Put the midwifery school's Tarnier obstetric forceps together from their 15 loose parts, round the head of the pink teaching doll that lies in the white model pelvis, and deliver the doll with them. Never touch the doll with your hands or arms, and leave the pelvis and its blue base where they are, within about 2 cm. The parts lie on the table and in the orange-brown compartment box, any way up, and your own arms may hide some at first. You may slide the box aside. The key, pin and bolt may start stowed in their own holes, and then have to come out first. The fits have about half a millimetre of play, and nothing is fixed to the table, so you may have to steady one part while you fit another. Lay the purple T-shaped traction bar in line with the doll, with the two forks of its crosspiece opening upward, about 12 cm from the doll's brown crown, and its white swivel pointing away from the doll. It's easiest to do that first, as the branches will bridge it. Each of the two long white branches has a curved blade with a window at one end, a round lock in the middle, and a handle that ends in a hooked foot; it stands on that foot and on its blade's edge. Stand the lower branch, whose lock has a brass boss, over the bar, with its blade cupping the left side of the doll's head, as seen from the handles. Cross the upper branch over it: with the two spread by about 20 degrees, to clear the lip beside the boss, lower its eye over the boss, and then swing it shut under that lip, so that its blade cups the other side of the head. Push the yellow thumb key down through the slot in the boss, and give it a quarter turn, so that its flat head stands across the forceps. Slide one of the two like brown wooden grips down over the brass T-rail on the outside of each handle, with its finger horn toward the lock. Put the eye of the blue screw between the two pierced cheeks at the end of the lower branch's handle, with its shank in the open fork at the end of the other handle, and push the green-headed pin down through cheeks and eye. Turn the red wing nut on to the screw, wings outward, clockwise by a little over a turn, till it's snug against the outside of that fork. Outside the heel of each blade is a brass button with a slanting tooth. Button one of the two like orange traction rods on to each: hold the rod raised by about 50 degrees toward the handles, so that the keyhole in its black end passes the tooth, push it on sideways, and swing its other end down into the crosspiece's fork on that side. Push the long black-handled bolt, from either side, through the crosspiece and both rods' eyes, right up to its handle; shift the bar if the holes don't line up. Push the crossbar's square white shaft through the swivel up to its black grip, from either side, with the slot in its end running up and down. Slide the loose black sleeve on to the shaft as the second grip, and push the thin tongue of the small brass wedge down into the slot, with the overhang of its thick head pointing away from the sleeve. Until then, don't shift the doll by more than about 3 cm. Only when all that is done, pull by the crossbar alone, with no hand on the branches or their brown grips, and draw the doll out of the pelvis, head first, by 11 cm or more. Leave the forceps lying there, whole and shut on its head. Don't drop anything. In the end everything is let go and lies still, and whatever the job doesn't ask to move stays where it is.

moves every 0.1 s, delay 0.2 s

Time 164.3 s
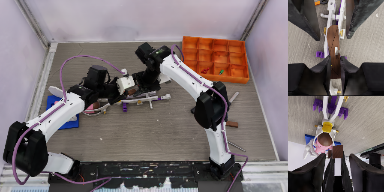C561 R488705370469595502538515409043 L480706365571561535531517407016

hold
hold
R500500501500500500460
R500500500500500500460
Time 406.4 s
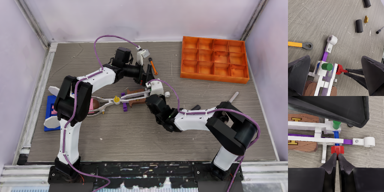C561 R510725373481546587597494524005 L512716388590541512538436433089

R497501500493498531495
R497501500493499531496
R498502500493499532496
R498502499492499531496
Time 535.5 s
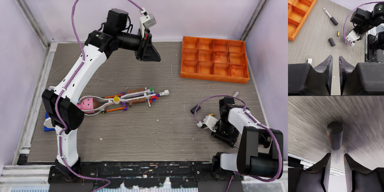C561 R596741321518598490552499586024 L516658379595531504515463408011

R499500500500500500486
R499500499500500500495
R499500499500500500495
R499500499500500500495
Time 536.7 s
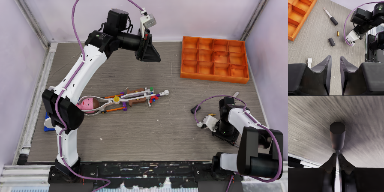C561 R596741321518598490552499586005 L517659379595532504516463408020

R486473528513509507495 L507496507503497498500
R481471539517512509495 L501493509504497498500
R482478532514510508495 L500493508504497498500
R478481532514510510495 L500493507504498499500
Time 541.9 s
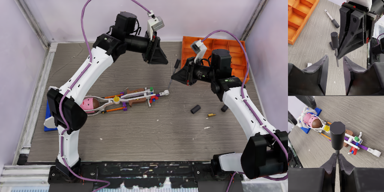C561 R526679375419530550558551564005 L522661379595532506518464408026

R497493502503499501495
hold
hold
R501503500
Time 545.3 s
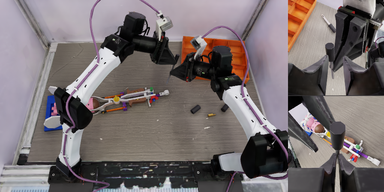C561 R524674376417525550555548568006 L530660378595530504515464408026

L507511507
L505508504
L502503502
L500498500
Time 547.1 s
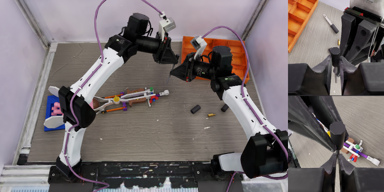C561 R524674376417525550555548568005 L533663380595531505516464408014

hold
R500501499499500500514
R500501499499500500509
R500501499500500500508
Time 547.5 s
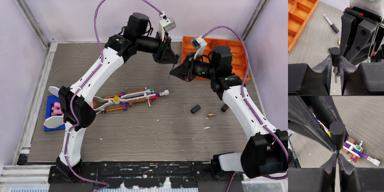C561 R524674376417524550555548568006 L532663380595532505517464408014

L500503500
L500503500
L501503500
L501503500
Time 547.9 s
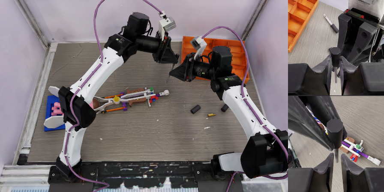C561 R524675376417525549555549568015 L532662380595532505517465408014

L500503500
R500498500 L500503501
R506496497 L500503501
R511495494 L501503500
R513494492 L501503500
R511496492 L500502500
R509498492
R507500492
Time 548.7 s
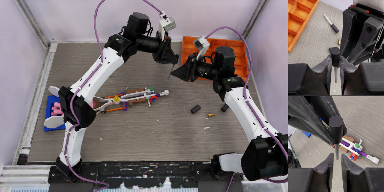C561 R527673375418524551556548568015 L532663380595532505517465408014

R508500492
R508499492
R508498491
R507499491
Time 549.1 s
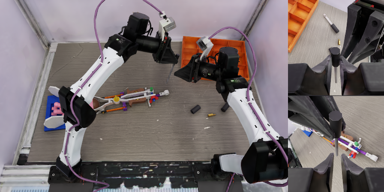C561 R529672374418524551556548567015 L532663380595532505517465408014

R505500493
R503500495
R501502496
R501502497
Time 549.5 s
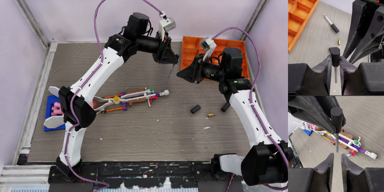C561 R531671373417524551556548568015 L532663380595532505517465408014

R501501497
R501501497
R500501498
hold
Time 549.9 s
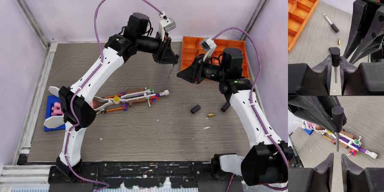C561 R531672372417524550555548568015 L532663380595532505517465408014

hold
hold
hold
hold
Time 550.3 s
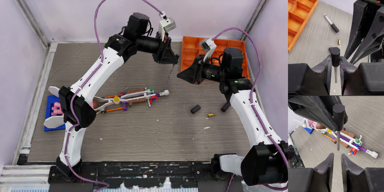C561 R531672372416524549554548569015 L532663380595532505517465408014

R500500501500500500517 L497504504498499500490
R500500501500500500517 L494508509496497501490
R500500500500500500512 L486516518493494503490
L478522527490491504490
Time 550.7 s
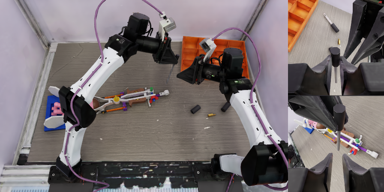C561 R531672372416524549554548569030 L532664380594533505517464408014

L474523529489490505490
L470525529486489506490
L470526527485489506490
L471523524485489506490
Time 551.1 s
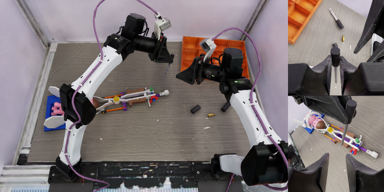C561 R531672372416524549554548569031 L528670386593536508524458413014

R502500500499501499500 L469520525486488505490
R503500500 L467517525487487505490
R505500500 L467514524488487505490
R498504506498503498500 L466516524487487505490
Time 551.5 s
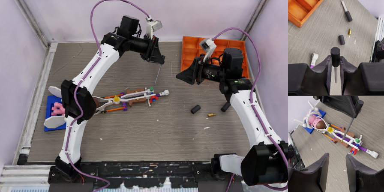C561 R531672371416525549555549568031 L519681394589544511536445425014

R491509512496505496500 L464518524486487505490
R486512516495506495500 L466518521486487505490
R478517521493508493500 L464517519486487505490
R473519523493510491500 L465516517487487505490
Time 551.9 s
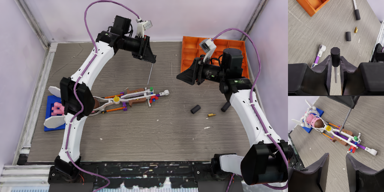C561 R531676373418529550557549566031 L510689401586550514546438437014

R470521525493512490500 L465515517487487505490
R469523525493514489500 L463516517487487505490
R471524524494516489500 L462517517486487504490
R471523524495516489500 L461518515486487504490
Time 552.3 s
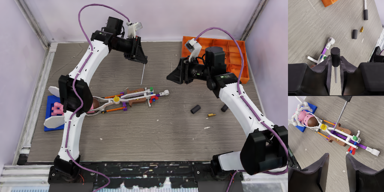C561 R522683377422539550563549560031 L502695405582555516554433450014

R470523521497516489500 L461518513485487504490
R469522519499517489500 L462518512486487504490
R468522517500517488500 L463518511486487504490
R467519515503517489500 L463521510486487504490
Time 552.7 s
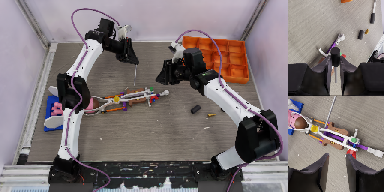C561 R512693380433552552574545550031 L491702410579559517561428466014

R466516515505517489500 L463524510485487504490
R467516512506517489500 L463526511485487504490
R466514509508517490500 L465530511486488503490
R466513507510516491500 L467532510487488503490
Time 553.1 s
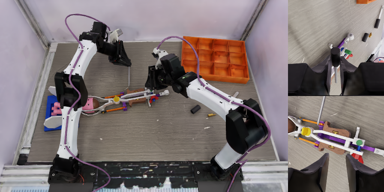C561 R501704380445563555583535543031 L481711413575564517566427484014

R467512504511516491500 L470533509487489503490
R477504508510514494500 L478523506491492502490
R476502505512514495500 L481526505492493502490
R475501502513515495500 L482526505493493502490
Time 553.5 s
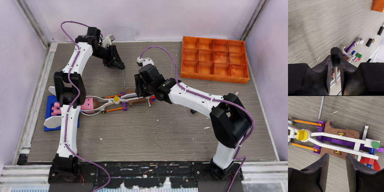C561 R490713377458567561590522538031 L473722417572567516568427500014

R470504498514515494500 L482527506493493502490
R472502496512512496500 L483526506494494502490
R479500497513511497500 L485523503495495502490
R487495501513512499500 L489514502497496502490
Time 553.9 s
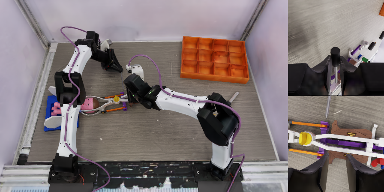C561 R480719373469566568594510533031 L469731418571569514568428509014

R486492502513511500500 L492506502500497501490
R485493500512510500500 L492503502500497501490
R485493499511509501500 L492501502500497501490
R487492500510508501500 L492497503501497501490
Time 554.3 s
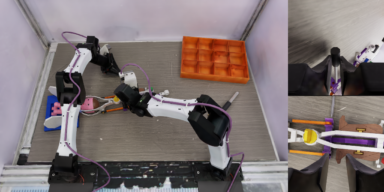C561 R478722370475563574596503529031 L468738417571570512569428513014

R489491502509508502500 L492495504502497501490
R489491502509507502500 L492495503501498502490
R489491501509507502500 L491497502502498503490
R489492500509507502500 L491498502502498503490
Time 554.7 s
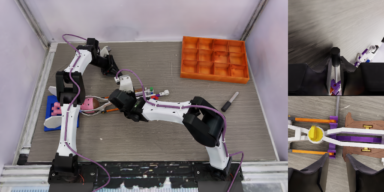C561 R476723369478560577596500528031 L468739417572569513567427514014

R491491501508506502500 L491498502502498503490
R493490503507506503500 L491498502501498504490
R495489505506506503500 L491498502501498504490
R495489506506505503500 L491498502501498504490
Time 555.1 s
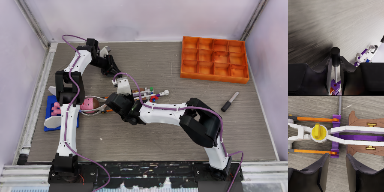C561 R474724367480558579596498526031 L468738417572568513566427514014

R495489505506505503500 L492498502501498504490
R495490504505505503500 L492498502501499504490
R495491504505504503500 L493497502501499503490
R497494502503503502500 L494497501
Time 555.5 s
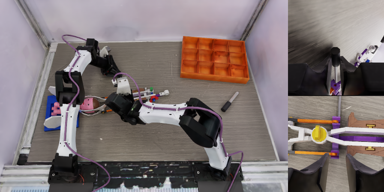C561 R474722368481556580597499524031 L468739417571569514567427514014

R499497501 L495497501
L496498500
L499498499
L502498499
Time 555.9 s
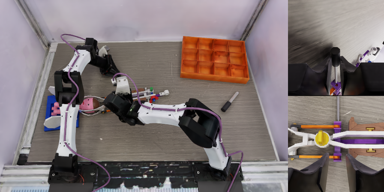C561 R473720369482553583598500521031 L466739418569571515569429515014

R501502499 L503498499
R501502499 L503498499
R501502499 L503498499
R501502499 L502498499
R501502499 L502498499
R501502499 L503498499
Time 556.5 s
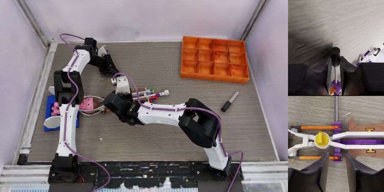C561 R473720369482553583598500521031 L465739418569571515569429515014

R501502499 L503498500
L503498500
R501502499 L503498500
L503498501
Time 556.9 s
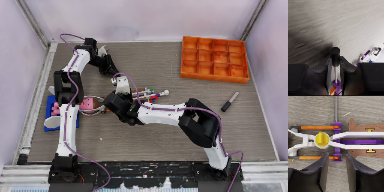C561 R473720369482553583598500521031 L465739417569571515570430514014

L503498501
R501502499 L503498501
L503498501
L503498501
L504497501
L505496501
L505496500
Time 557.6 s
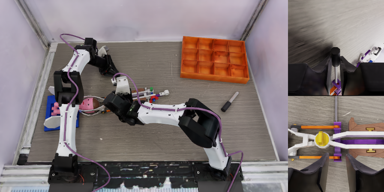C561 R473720369482554582598500521031 L465739417569571515570430515014

L505496501
L504496501
L503496501
L503496501
L503496501
L503496501
L503496500
L503496500
L503497499
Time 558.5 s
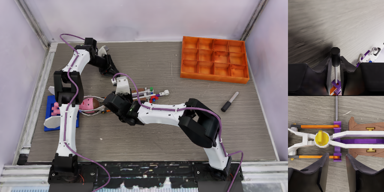C561 R473721369482554582598500522031 L465738418569571515569430515014

L502497499
L502498498
L501498499
hold
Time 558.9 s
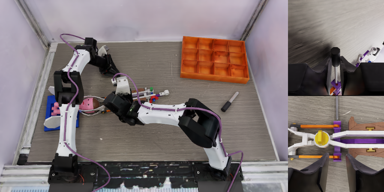C561 R473721369482554582598500522031 L466738418569570515569429515014

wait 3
L500500498
L500500497
L500500496
L500500496
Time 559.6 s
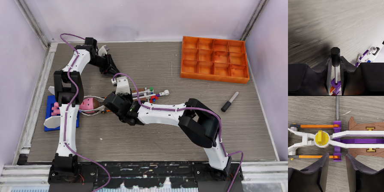C561 R473721369482554582598500522031 L466738417569570515569429515014

L500501497
L500502496
L500502498
L500502499
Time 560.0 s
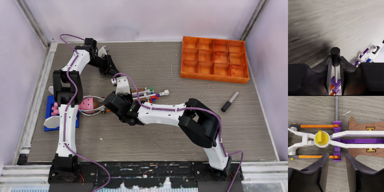C561 R473721369482554582598500522031 L466737416569570515569429515014

hold
hold
L501502499
L501503497
L501503497
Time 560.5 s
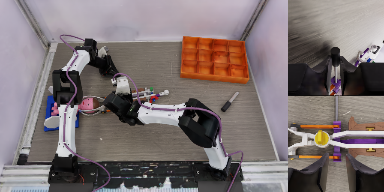C561 R473721369482554582598500522031 L466737415570570515569429515014

L501502499
hold
hold
hold
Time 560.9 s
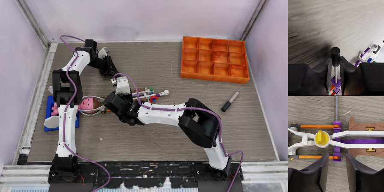C561 R473721369482554582598500522031 L466738414570570515569429515014

hold
R499494495
R499489490
R500493478498500500500
R500496469496499500500
R500494472496500501500
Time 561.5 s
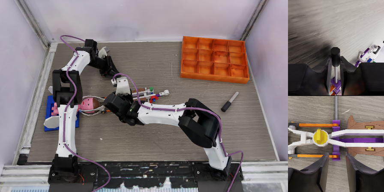C561 R473722367483556581597498522031 L466738415570570515569429514014

R503501482496501502500
R504506492496502503500
R504511496496502503500
R502511498496502503500
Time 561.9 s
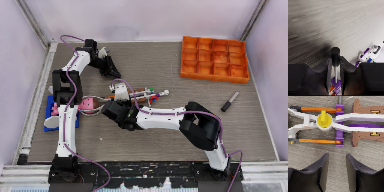C561 R473724360482559579597497524031 L466738415570570515569429514014

R498509499497501503500
R498509500498501503500
R498511500498501503500
R499513501498502503500
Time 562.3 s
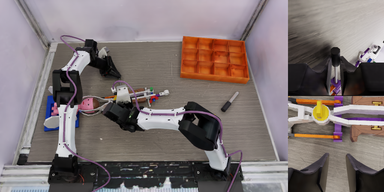C561 R474727359482561577597497525031 L466738415570570515569429514014

R498513501497502503500
R498514502497502503500
R498512502498502502500
R499509503498502502500
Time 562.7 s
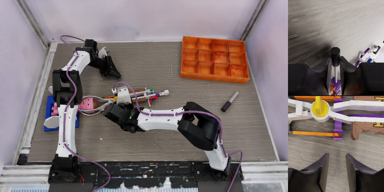C561 R475729358482563576597498525031 L466738415570570515569429514014

R499506503499502502500
R498505504499502503500
R499504504499502503500
R499505504499502503500
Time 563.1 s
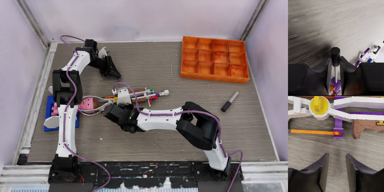C561 R475730358482564575597497525031 L466738415570570515569429514014

R499504503
R499504501
R499502500
hold
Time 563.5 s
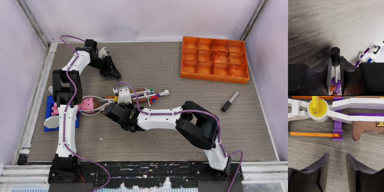C561 R475731359482564575597500524031 L466738415570570515569429514014

hold
hold
hold
R499503505
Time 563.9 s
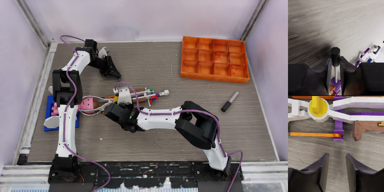C561 R474732359482564575597501523031 L466738415570570515569429514014

R499506509501501499500
R499507510
R498506511
R495501510
R493498511
R492497511
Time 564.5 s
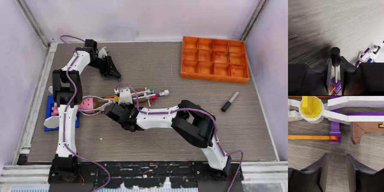C561 R475736361484565575598499522031 L466738415570570515569429514014

R492497511
R491496512502498502500
R491494509502498502500
R491493507
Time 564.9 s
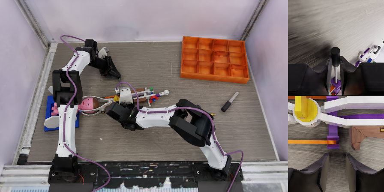C561 R475738363485565575598499521031 L466738415570570515569429514014

R492493505
R493493504
R493493504
R493494504
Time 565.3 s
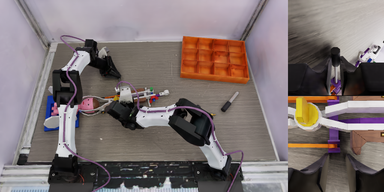C561 R475738364484564575598500521031 L466738415570570515569429514014

R494494504
R497495503
R499497501
hold
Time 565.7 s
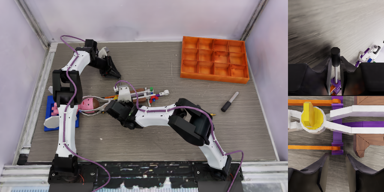C561 R473737365482563575597500522031 L466738415570570515569429514014

hold
R500499500500500500469
R500499500500500500469
R500499500500500500481
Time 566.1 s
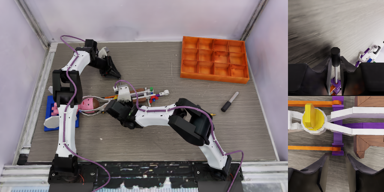C561 R473737365482563575597500523019 L466738415570570515569429514014

R500499500500500500483
R500499500500500500483
R500499500500500500483
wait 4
R499499500 L499500500
L499500499
R498499500 L498500499
R497499500 L497500498
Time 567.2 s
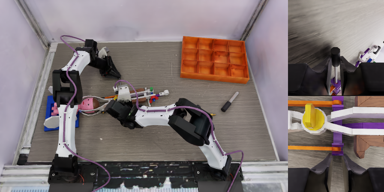C561 R473737365482563575597500523018 L466738415569570515569429514014

R497499500 L497500499
R497500500 L497499499
R497500500 L498499500
R497500500 L498499500
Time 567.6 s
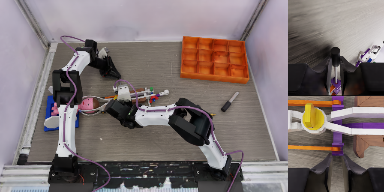C561 R474737365483564575597499523018 L466738414569570515569429515014

R497500500 L498499500
R497500500 L498499500
R497500501
R498500501
R498500501
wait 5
